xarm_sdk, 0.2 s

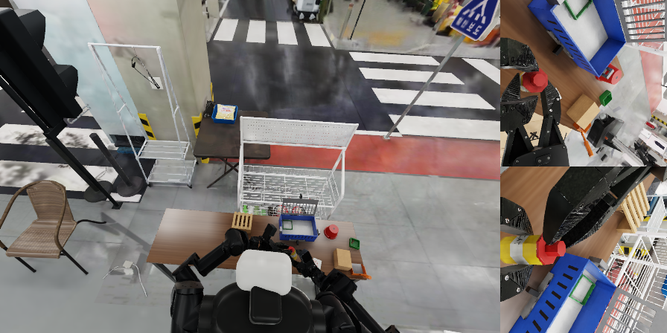R 327 -207 106, 66 32 -68, 56 -81 16, 36. L 330 -180 159, 17 -81 -56, -78 -46 43, 33. Camera -51 58 1303, 64 0 -77, 4 -100 3
right.set_servo_cartesian([327.4, -207.5, 106.0, 167.0, -46.1, 43.8])
right.set_gripper_position(331)
left.set_servo_cartesian([329.7, -180.3, 159.3, 142.5, -45.0, -30.9])
left.set_gripper_position(306)

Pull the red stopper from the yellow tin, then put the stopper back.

right.set_servo_cartesian([326.7, -199.1, 111.5, 167.5, -47.6, 44.3])
right.set_gripper_position(0)
left.set_servo_cartesian([327.9, -151.8, 180.7, 143.9, -45.1, -32.4])
left.set_gripper_position(317)
